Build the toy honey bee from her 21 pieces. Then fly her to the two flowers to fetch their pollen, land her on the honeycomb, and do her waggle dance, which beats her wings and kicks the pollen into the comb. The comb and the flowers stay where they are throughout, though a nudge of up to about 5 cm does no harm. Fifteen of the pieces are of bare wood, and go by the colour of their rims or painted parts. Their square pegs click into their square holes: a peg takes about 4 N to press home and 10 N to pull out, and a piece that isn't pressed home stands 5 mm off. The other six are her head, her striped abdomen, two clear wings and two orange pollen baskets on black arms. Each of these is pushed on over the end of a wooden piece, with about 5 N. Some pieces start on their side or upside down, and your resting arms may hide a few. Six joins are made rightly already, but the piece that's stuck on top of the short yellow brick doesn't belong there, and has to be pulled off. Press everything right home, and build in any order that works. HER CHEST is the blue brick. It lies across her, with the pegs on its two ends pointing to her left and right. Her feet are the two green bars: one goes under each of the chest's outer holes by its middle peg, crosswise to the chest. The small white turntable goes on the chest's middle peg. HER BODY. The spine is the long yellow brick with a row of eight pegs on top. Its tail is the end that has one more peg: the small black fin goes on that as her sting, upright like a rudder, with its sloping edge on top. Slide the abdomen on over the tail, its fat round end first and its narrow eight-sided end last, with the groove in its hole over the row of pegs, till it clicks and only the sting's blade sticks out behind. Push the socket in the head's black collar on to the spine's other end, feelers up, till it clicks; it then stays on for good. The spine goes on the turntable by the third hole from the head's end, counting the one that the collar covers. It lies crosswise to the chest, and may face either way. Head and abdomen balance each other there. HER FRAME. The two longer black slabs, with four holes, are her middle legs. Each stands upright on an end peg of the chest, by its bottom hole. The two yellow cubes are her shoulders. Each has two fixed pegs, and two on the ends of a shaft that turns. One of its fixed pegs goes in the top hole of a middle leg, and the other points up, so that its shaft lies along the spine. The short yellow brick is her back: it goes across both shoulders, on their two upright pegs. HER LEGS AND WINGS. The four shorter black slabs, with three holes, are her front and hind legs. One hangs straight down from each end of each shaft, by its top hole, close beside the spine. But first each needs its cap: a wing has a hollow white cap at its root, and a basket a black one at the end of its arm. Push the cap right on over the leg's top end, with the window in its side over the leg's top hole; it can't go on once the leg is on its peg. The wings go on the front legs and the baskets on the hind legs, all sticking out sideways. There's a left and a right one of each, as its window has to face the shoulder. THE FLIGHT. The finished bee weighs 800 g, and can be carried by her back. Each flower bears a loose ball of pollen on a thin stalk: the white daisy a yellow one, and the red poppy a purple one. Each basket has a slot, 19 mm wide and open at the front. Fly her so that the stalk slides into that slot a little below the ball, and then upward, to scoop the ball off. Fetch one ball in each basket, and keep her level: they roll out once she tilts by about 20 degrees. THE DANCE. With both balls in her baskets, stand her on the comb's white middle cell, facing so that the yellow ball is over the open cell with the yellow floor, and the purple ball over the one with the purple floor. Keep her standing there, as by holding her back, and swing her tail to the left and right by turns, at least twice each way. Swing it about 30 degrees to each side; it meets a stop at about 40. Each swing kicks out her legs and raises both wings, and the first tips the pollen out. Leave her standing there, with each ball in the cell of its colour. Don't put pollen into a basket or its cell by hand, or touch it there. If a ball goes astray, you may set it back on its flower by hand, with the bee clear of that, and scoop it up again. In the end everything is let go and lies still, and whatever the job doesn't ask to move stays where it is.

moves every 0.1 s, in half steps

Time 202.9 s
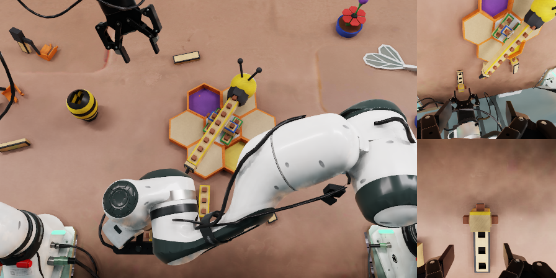C569 R459743281500600500400500501070e569630291 L460672368531577444595470511076e385597304

hold
hold
hold
hold
